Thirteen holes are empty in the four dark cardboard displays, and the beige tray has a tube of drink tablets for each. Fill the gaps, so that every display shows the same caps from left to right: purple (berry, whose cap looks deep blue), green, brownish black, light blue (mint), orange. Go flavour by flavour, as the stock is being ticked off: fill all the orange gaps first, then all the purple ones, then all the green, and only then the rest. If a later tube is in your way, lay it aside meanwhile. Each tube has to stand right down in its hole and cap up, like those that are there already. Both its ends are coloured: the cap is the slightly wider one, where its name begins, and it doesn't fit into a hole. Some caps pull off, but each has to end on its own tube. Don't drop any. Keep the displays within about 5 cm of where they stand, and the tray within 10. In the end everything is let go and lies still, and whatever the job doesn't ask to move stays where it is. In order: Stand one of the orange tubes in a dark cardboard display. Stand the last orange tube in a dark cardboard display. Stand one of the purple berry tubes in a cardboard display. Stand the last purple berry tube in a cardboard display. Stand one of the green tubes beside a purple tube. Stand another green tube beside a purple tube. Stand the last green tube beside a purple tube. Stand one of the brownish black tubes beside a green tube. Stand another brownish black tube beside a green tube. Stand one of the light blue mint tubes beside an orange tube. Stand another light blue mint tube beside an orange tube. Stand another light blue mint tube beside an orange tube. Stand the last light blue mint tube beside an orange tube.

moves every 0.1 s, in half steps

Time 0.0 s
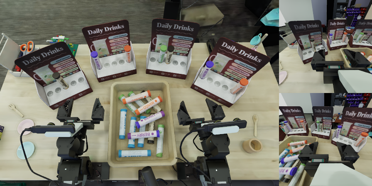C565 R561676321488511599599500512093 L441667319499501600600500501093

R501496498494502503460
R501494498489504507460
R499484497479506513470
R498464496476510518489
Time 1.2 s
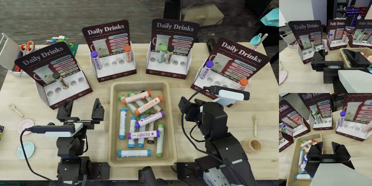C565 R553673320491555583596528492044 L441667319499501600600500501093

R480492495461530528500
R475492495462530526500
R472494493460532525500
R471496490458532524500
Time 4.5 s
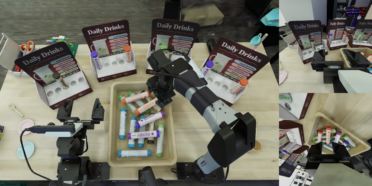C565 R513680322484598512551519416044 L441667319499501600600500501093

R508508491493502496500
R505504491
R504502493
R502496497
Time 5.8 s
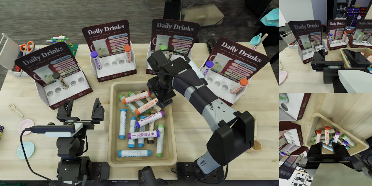C565 R513681321486599509550515415044 L441667319499501600600500501093

hold
R501512505
R503524511
R508552518
R511574520
R511574518
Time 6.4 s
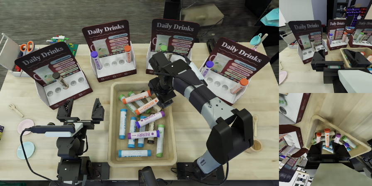C565 R515687322486599509549514414044 L441667319499501600600500501093

R506566517
R503552518502494504500
R504548514502494504500
R504544509501494503500
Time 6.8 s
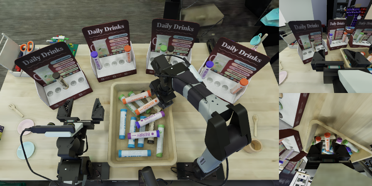C565 R516694325486599509548515414044 L441667319499501600600500501093

R501540505501494503500
R501536503501494503500
R502534501499494502500
R503532499499494502500
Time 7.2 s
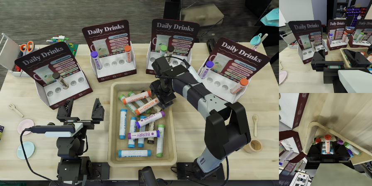C565 R517697326485598510548516414044 L441667319499501600600500501093

R503532499499494502500
R505534499497494501500
R504528498498494499500
R502524497498494499500
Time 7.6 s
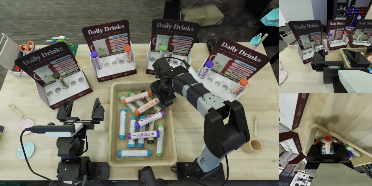C565 R517699327485598511549517414044 L441667319499501600600500501093

R501520494
R502518492
R503518490
R503518490
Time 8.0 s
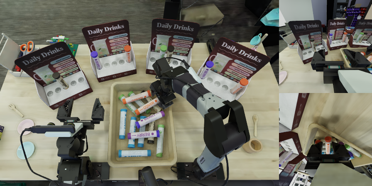C565 R517700327485598510549517415044 L441667319499501600600500501093

R502516492
R499508497
R498504499
hold
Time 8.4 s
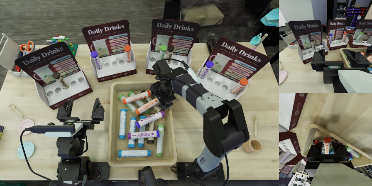C565 R517701326485598510551516415044 L441667319499501600600500501093

hold
hold
hold
R501500498499500502466
R501500498500500500466
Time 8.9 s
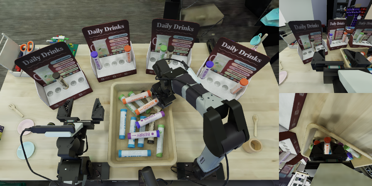C565 R517701326485598509551516415027 L441667319499501600600500501093

R501500498500500500482
R501500498500500500484
R501500498500500500484
R501500498500500500484
R501466503503502502490
R499432506508502502490
R499406509515496502490
R499380513525490501490
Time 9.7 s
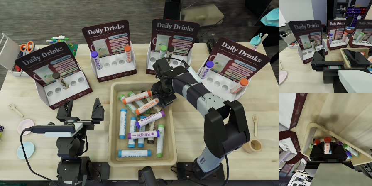C565 R518697326485598510551516416026 L441667319499501600600500501093

R504388521536482502490
R509410524540476502490
R519432534543472502490
R525446545544470500490
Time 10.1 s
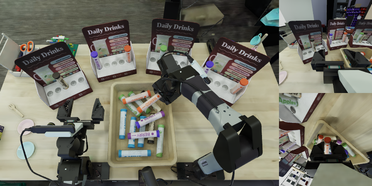C565 R520687327481596522560529426026 L441667319499501600600500501093

R535442567550470501490
R540432583556468503490
R541420589559466502490
R539414589561464503490
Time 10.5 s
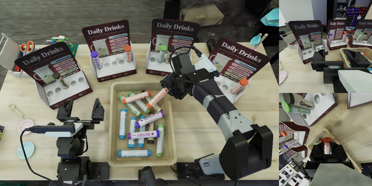C565 R530684336478590537569541440026 L441667319499501600600500501093

R519424571549470503490
R523420569550470501490
R531412571554468499490
R546402573561468494490
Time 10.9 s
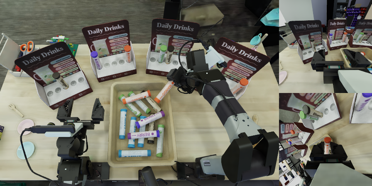C565 R538680344474584548576549456026 L441667319499501600600500501093

R555392573566468490490
R549390563566470482490
R542392555567472476490
R537400540565478471490
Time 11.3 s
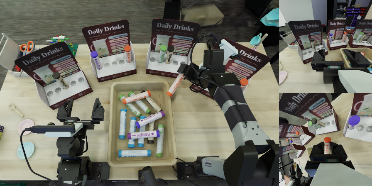C565 R549673350475574563584549475026 L441667319499501600600500501093

R533406531565484468490
R532408528562492464490
R532406528564498461490
R530406529563504458490
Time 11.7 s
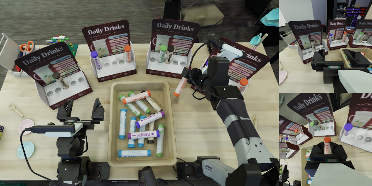C565 R555671349483565574592537488026 L441667319499501600600500501093

R527406529562510457490
R513406533562512457490
R509404536562516457490
R505402540559522458490
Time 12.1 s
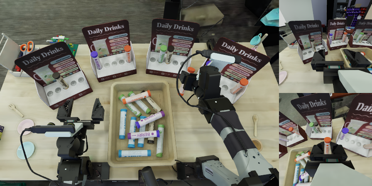C565 R556670350497555584598517492026 L441667319499501600600500501093

R504396544561528459490
R501392554560530463490
R502400561558534467490
R508414562549530480490
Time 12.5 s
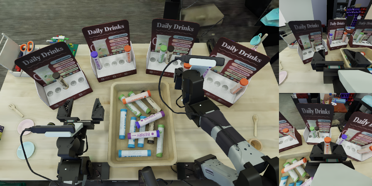C565 R553667355513540591599496487026 L441667319499501600600500501093

R512420555544524491490
R514418547541518501490
R508418542539512504490
R502426536534508506490
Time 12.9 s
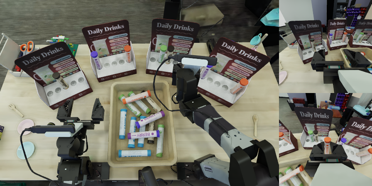C565 R554666361520531593598492481026 L441667319499501600600500501093

R502432533531506506490
R502436533528506507490
R503438534528504507490
R504438533527504509490
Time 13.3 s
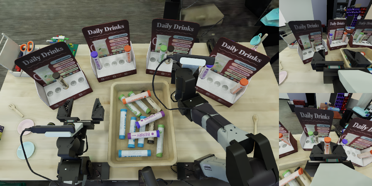C565 R554667363521529593598491481026 L441667319499501600600500501093

R503432527527504509490
R499430522527504509490
R498430520527502509490
R498432520525502510490
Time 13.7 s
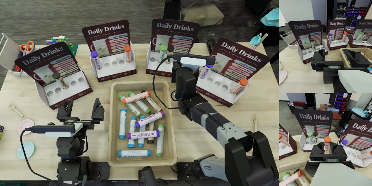C565 R554666364522528594598492480026 L441667319499501600600500501093

R497436517523502509490
R497438517523502509490
R498440515523502509490
R499446513519502507490
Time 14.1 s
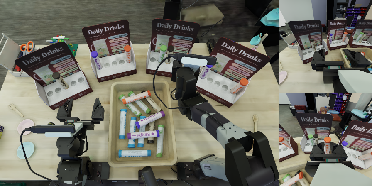C565 R554663365521524595598495480026 L441667319499501600600500501093

R500456512515502506490
R501470505510502503490
R503486502
hold
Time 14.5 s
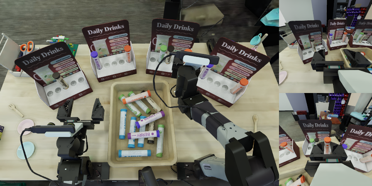C565 R554658367521518596598498479026 L441667319499501600600500501093

R502502497
R502504497
R499504497
R499504497
R499504497
R499504497
R499504497
hold
R499504497
R499504497
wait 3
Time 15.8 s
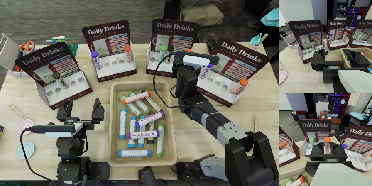C565 R554659367522519596598498478026 L441667319499501600600500501093

hold
hold
R503506506502500501490
R507510516504500500490
R512520535510500499490
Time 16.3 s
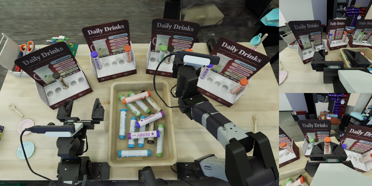C565 R555658368522517596597498478026 L441667319499501600600500501093

R517532554513500498490
R513544561514498496490
R507538555514496496490
R501518547518494497490
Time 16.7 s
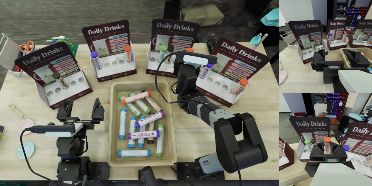C565 R558666375525514596597497476026 L441667319499501600600500501093

R497500533517494498490
R496496530517494498490
R497498529514496499490
R499506530510496499490
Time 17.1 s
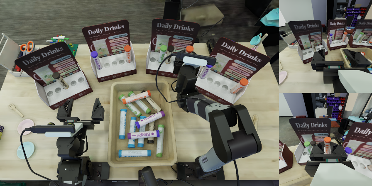C565 R559666379524509597597498476026 L441667319499501600600500501093

R500510528508496498490
R498502527510496499490
R497496529512496500490
R496496530512496500490
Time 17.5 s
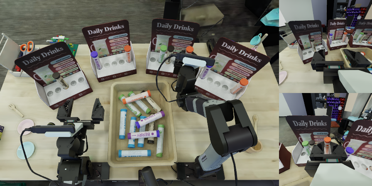C565 R559669381525508597597498475026 L441667319499501600600500501093

R496494528510496499490
R496494523510496499490
R494492518507496500490
R495492516507496500490
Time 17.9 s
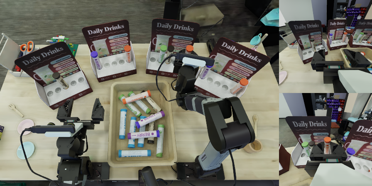C565 R560669382525506597597498475026 L441667319499501600600500501093

R495494516505496499490
R496496514505496499490
R496498511
R496500507
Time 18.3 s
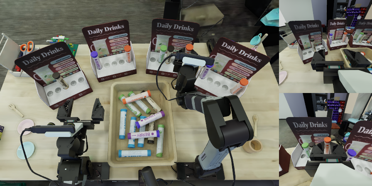C565 R559668384523504597597498477026 L441667319499501600600500501093

R496498502
hold
hold
hold
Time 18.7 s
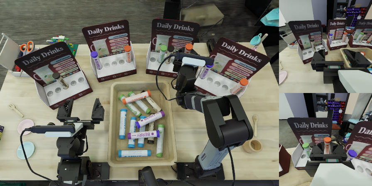C565 R559668384523503597597499477026 L441667319499501600600500501093

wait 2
R500506500
R500508500
R500512500497500501490
R502516501
R499518502496500500490
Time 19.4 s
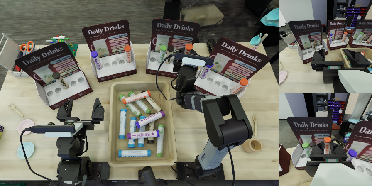C565 R559669384523503597597498477026 L441667319499501600600500501093

R501520503
R501522503494500499490
R499522502494500499490
R501524503494500499490
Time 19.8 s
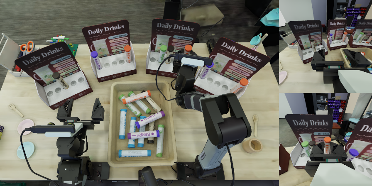C565 R559671384523505597597498477026 L441667319499501600600500501093

R500528504494500499490
R500526504494500499490
R500524504494500499490
R500520504
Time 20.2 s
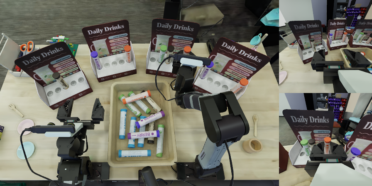C565 R559674385523507597597497478026 L441667319499501600600500501093

R500520504496500500490
R501524505494502499490
R501522503
R501516503
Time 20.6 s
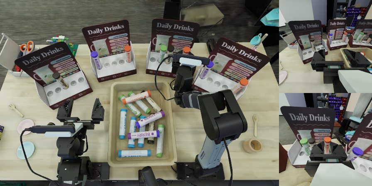C565 R558676386523508597597496478026 L441667319499501600600500501093

R502512501
R501508498
R501506498
R501508498
R501508498
R501508498
R501508498
R501508498
R501506498
R501506498
R501504498
R501504498
R501504498
R501504498
hold
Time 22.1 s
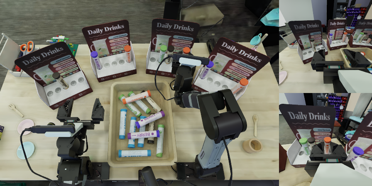C565 R558677386523509597597495477026 L441667319499501600600500501093

hold
hold
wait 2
R500500500500500500514
R500500500500500500513
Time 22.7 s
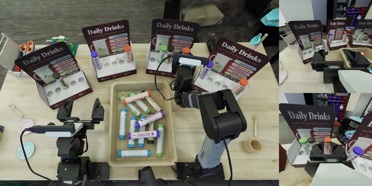C565 R559677386523509597597495477033 L441667319499501600600500501093

R500500500500500500510
hold
hold
hold
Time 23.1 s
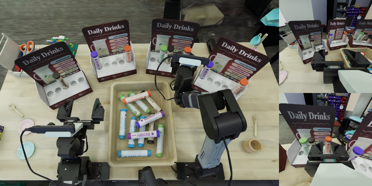C565 R559677386523509597597495477038 L441667319499501600600500501093

R498498487 L504496500494502503460
R497494473 L509492501489504507460
R495494460500502500500 L521482503480508514470
R496488451 L533468503475512520490
